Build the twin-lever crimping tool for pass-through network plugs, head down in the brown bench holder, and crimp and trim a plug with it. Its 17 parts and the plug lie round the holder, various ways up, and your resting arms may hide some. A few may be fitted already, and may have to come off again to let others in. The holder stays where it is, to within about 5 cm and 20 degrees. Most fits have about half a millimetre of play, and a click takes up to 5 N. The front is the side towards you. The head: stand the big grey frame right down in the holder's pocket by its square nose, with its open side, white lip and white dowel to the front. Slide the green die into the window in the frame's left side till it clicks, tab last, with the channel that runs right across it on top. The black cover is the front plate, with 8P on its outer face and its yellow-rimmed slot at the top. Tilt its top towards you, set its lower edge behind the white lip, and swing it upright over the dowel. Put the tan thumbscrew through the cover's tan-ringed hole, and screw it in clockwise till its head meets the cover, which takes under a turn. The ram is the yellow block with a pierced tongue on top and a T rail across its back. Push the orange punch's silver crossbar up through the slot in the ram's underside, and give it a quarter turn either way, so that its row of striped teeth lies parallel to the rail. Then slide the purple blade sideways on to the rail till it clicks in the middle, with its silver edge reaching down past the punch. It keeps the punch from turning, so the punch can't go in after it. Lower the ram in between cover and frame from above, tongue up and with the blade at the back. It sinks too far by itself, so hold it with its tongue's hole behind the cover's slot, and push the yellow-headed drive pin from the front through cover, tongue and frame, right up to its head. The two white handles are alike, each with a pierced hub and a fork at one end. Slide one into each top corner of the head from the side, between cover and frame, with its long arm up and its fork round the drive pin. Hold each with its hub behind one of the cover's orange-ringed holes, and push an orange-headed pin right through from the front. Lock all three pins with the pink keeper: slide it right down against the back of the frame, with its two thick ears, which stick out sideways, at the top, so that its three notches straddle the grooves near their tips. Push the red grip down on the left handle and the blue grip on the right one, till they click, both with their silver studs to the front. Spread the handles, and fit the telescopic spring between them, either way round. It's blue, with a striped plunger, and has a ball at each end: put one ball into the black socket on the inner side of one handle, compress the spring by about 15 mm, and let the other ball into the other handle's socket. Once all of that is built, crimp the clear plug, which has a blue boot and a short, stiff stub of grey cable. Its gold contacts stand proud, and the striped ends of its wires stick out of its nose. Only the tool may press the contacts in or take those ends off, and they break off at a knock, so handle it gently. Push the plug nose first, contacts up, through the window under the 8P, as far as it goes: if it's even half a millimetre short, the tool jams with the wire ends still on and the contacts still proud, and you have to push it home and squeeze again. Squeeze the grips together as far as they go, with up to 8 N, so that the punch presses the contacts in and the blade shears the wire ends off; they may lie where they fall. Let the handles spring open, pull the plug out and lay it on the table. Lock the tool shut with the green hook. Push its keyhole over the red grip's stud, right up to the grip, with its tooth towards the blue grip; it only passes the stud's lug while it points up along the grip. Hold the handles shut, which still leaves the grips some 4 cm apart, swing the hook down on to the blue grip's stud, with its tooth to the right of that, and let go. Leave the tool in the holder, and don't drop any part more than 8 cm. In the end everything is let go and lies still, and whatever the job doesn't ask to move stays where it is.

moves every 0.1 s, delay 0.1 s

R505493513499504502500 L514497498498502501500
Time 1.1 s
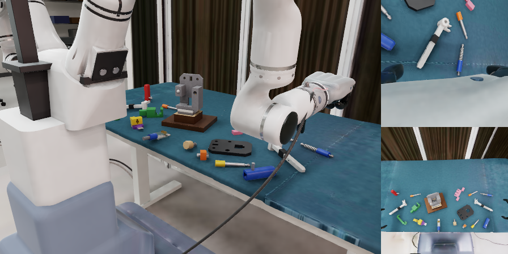C520 R574556411497575566560448561106e529486341 L417558543559580511555450567106e350486500

R509486525499508503500 L529494497497504502500
R511480533500508504500 L538490496496505502500
R511483531499509505500 L537490496496505502500
R512482531499509505500 L537491496496505501500
R511482533500509505500 L537491496496505501500
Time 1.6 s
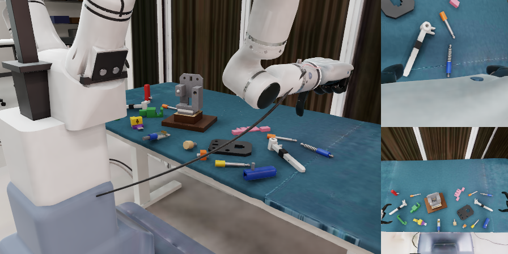C520 R579549424502577564571454553106e533480346 L431556541556583503561457566106e355481505

R511482532499509505500 L537491496496505502500
R510482533499509505500 L537490496497505502500
R511481533500509505500 L537490496497505502500
R510482533500509505500 L537491495496505502500
R510482532499509504500 L537490495496505502500
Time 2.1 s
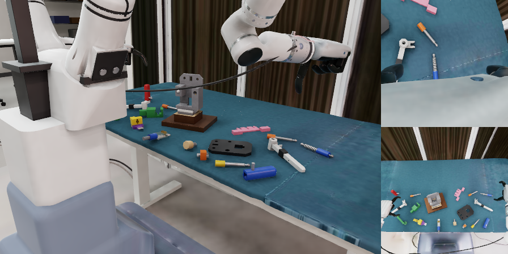C520 R585541439506579561582461542106e539475359 L449552539553585492568464564106e364476510

R509483531500508504500 L535491495497504502500
R506488521501505503500 L523493497498503501500
R504491516500505502500 L519495497498503500500
R505492514499505502500 L517496499498502501500
R504491517500504502500 L518495499499502501500
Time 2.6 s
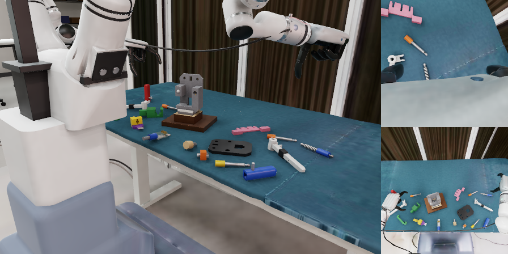C520 R589534451509580559589466532106e541472372 L462549537550585485572469562106e372471514

R504494513500503502500 L514495499499502501500
R502495511500503502500 L512496499
R502496508 L510497500
R501496508500502501500 L509498500499501500500
R502497506 L508498499
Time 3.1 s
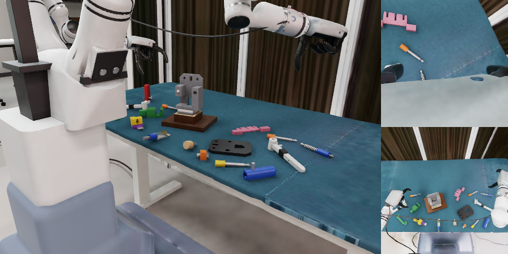C520 R590531456510581558591469528106e542470378 L468548537548586482574471561106e376470515

R501496508500502501500 L508497500500501501500
R502497506 L508497500
R500498505 L505497500
L502499500
hold
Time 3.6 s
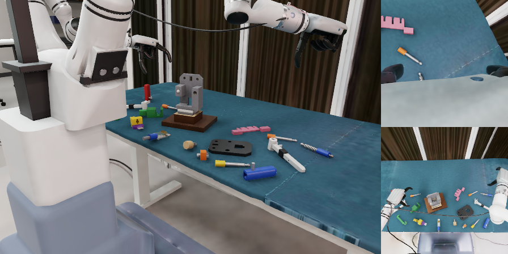C520 R591530459511581558592470525106e541469381 L471547537547586481575472560106e378469515

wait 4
L495508499497494500491
L489518498495487500491
L486524494493483501488
L485526493493482501492
L486525493494483500488
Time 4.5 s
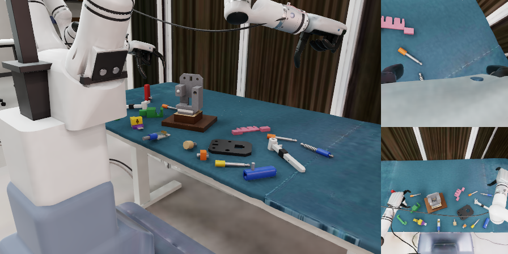C520 R591530459511581558592470526106e541469382 L467553537550586486563476574093e380476516

L486525493494483500492
L485525494494483501489
L486524494493483500492
L486524494493482500488
L486525495494482501492
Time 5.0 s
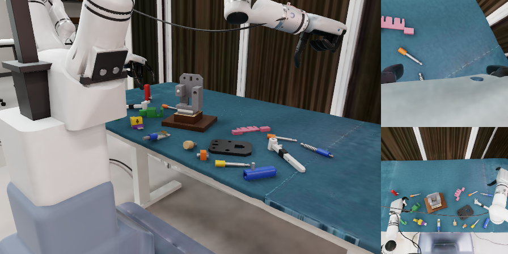C520 R591530459511581558592470526106e541469382 L460565535552585493538484591071e384492515

L486525495495483501489
L485525495495483501492
L486523496495484501488
L489519496495486501492
L491515497496489501500
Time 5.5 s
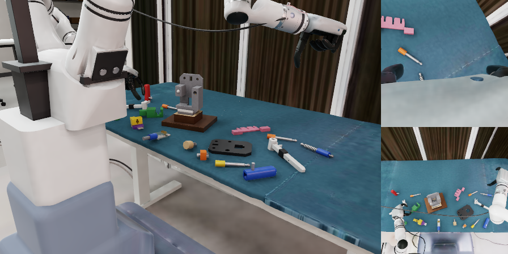C520 R591530459511581558592470526106e541469382 L453576533552586501510493599049e389506509

L494509498498494501500
L494507498499495500491
L494508499498494500491
L494509498498494501500
L495507499498495501500
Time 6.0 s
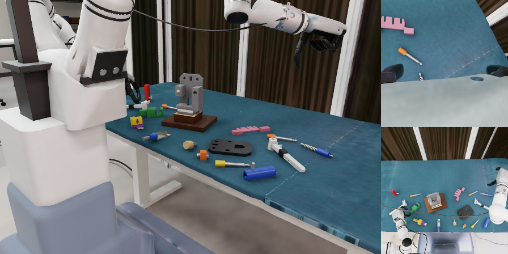C520 R591530459511581558592470526106e541469382 L450581532551586504498497600038e391511506

L495507499498495500500
L495507499499495500500
L495507499499496501500
L497504499
L498501500
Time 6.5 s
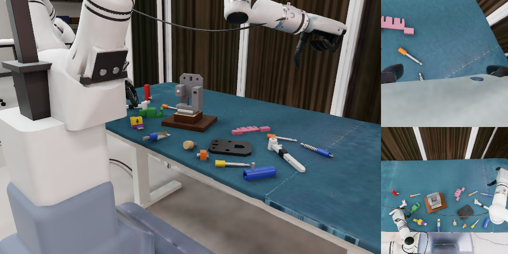C520 R591530459511581558592470526106e541469382 L448584532550586506490499600038e392514504

hold
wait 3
L504509500
L507515500
L510515499
L509511500
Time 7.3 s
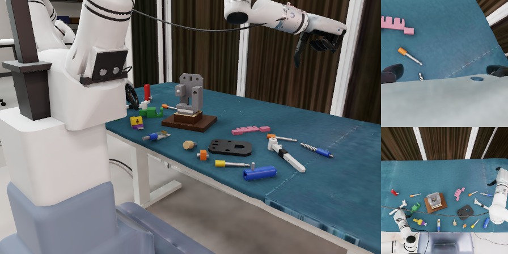C520 R591530459511581558592470526106e541469382 L449588532550587506489499599038e394516503

L507508500
L505506500
L505506500
L505505500
L505505500
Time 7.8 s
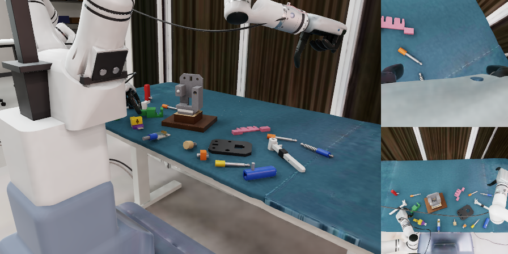C520 R591530459511581558592470526106e541469382 L452592532550587506489499599038e396518501

L505505500
L505505500
L504503500500500499464
L503501500500500499464
L502500500500500500488
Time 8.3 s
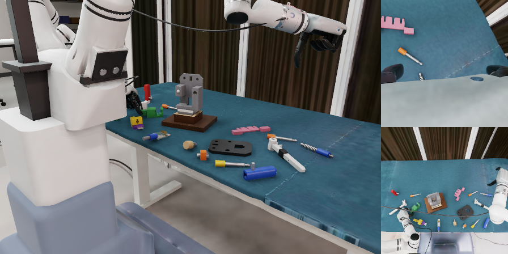C520 R591530459511581558592470526106e541469382 L453594532550586506489499599017e397519500

L502500500500500500487
L501499500500501500487
hold
hold
hold
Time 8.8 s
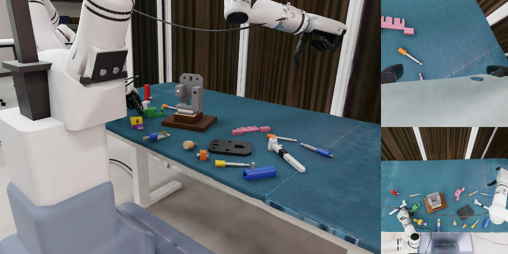C520 R591530459511581558592470526106e541469382 L454594532550586506490500599017e397519501

hold
L500487500
L500475500
L503473501500501499490
L505477499500503499490
L510483495500509499490
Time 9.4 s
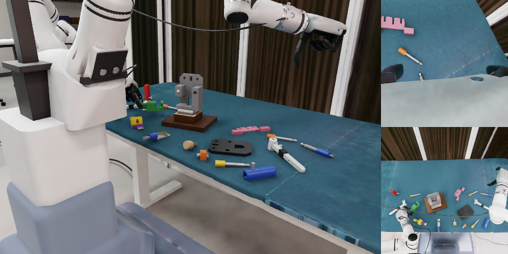C520 R591530459511581558592470526106e541469382 L454586532550587504492500600017e396515504

L514486493500514499490
L516488492500517500490
L516489492500518500490
L516490492500517499490
L513491494500514499490
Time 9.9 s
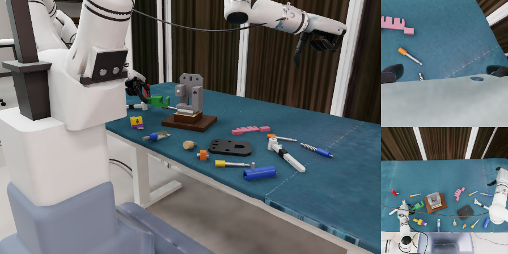C520 R591530459511581558592470526106e541469382 L461580528550586491518500598017e393507509

L511493495500511500490
L506495498500506500490
L506496497500505500490
L506496497500506500490
L507496496500507499490
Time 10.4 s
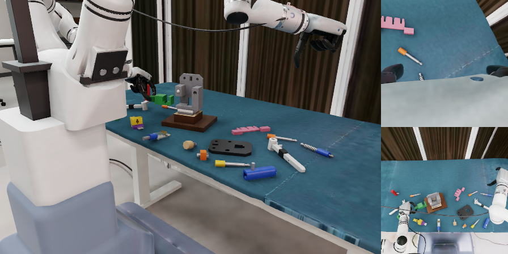C520 R591530459511581558592470526106e541469382 L465577526548586483532501595017e391502512

L506496497500506500490
L505496497500506500490
L505496497500506500490
L503498498500503500490
L502499499
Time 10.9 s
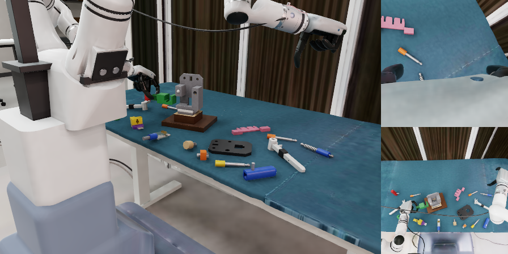C520 R591530459511581558592470526106e541469382 L468576524547586478542501591017e390498513

hold
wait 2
L503499497501500500490
L505499495502499501490
L505499495
L506499496
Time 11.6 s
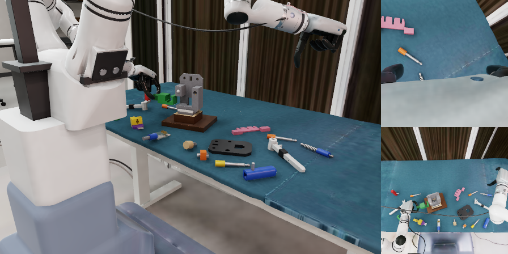C520 R591530459511581558592470526106e541469382 L469576523546587480541499591017e392499513

L507499498
L506500498
L505500499
L506500498
L505499499
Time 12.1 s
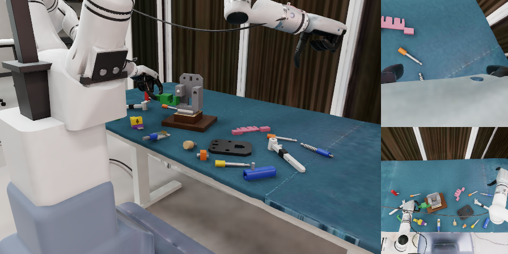C520 R591530459511581558592470526106e541469382 L471576522546587480541499591017e394500513

L503500499
hold
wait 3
L505499498
L510499496
L513499494
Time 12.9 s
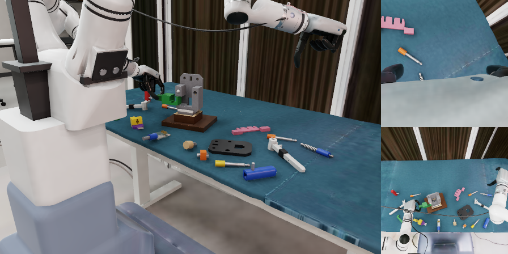C520 R591530459511581558592470526106e541469382 L473575522546587481541499591017e396501512

L514499493500500501490
L513499493
L512499493
L512499493
L514500493
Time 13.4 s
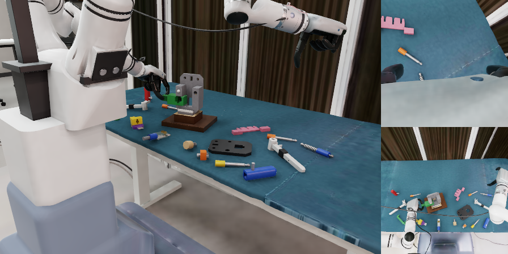C520 R591530459511581558592470526106e541469382 L478575520544588481540499592017e402502511

L514500493
L512500493
L510500494
L509500494
L509499495
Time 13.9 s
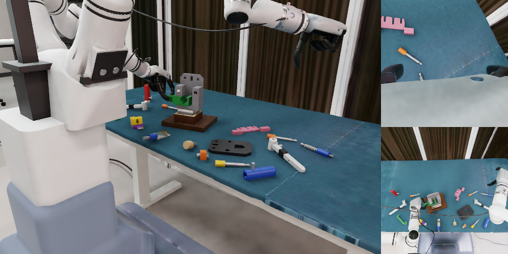C520 R591530459511581558592470526106e541469382 L483575518544588481540499592017e407503510

L509499495
L508499495
L505500496
L503500497
L503499497
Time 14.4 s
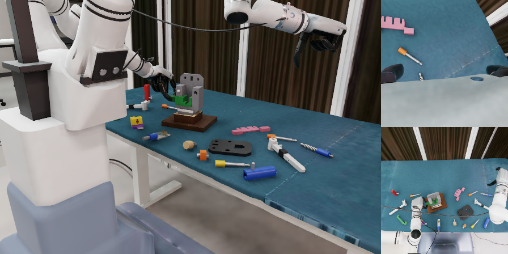C520 R591530459511581558592470526106e541469382 L486575517544588481540499592017e409504509

L503499497
L502499498
L502500498
L502500498
L502500498
L501500498
hold
hold
L502500501
L503500502
L503500502
L502499501
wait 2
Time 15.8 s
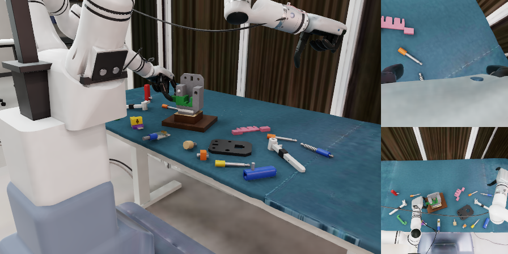C520 R591530459511581558592470526106e541469382 L486575517545587481540499591017e409504509

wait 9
L500500500
L498501500500501498490
L498501500
hold
hold
hold
R490511499496495499500 L499500500500500500514
R479521498493490498500 L499500501500500500511
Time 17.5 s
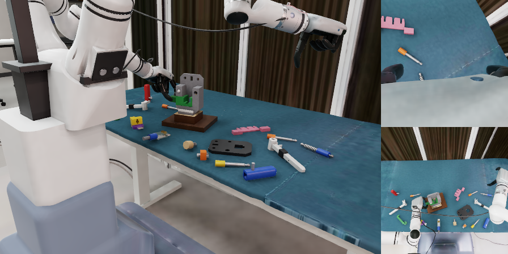C520 R591530459510582557591469527106e541470381 L486575517546586480541499591017e408504509

R481520497494491499500 L499500501500499501509
R482520497494491499500 L499501501500499501515
R478522497492488498500 L499501501500499500515
R480520498494490499500 L498500503500499500509
R481519497494491498500 L491488507
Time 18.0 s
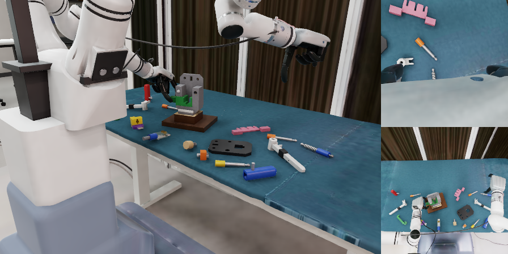C520 R580541458503588548584471546106e542472379 L487575516547586479542499591028e408504509

R478523497493489498500 L485477509
R481520498494491499500 L488479509
R482519497494491498500 L491484506502501500500
R477523497493488498500 L491484503503504500500
R480520497494490499500 L493487504503503500500
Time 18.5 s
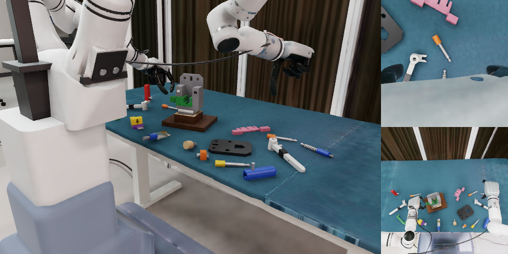C520 R571550457499592539573474563106e542476379 L482567518546586479543498590029e404498512

R481519497494491499500 L493490502505506500500
R477522498493489498500 L493490498508511500500
R479520498494491499500 L493492499507509500500
R480519498494490499500 L493492498507509500500
R478523497493488498500 L493490497508512500500
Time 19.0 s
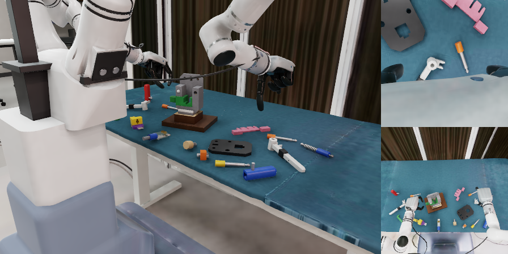C520 R561560455496596528560480577106e542480379 L480562517544588482555489583029e398493515

R481520497494491499500 L494492499507509500500
R481519497494491498500 L493492500507509500500
R478522498493488497500 L493491497508512500500
R480519499494490499500 L493493499507509500500
R481518499494491499500 L494492499507509500500
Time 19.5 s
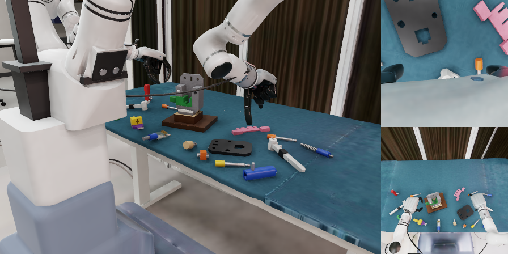C520 R550571454495599515544488589106e541483381 L477557515541590485570479568029e392488516

R478521498493489498500 L493490497508512500500
R479519499494490499500 L494492499507509500500
R481518499494490498500 L493493500507509500500
R479522499493488497500 L493490497509512500500
R479519498494491499500 L493493500507509501500
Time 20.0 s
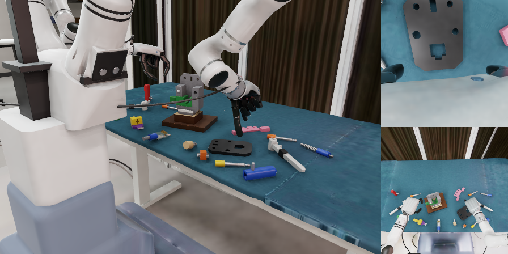C520 R541581453497600503528498596106e540486384 L475552513540591489581471550029e387482517

R491508500498496500500 L493492500507510500500
L493489498510513500500
L491488499512515500500
L491488498511515500500
L490488500512515500500
